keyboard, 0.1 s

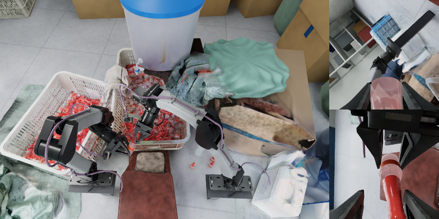R -100 776 304, -45 61 -66, -3 72 69, 41. L -141 827 265, 77 39 -50, 7 74 67, 29. Camera 1324, 2 86 50, 100 -2 0

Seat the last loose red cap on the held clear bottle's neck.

R> s1 L> x29
